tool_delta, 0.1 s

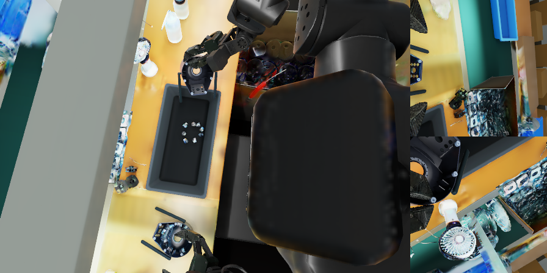R -63 822 425, -73 68 3, -54 -60 59, 8. L -116 788 -185, -78 58 24, 31 2 95, 95. Camera 1014, 0 98 19, 100 0 0

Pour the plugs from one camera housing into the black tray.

R452504500495493527492
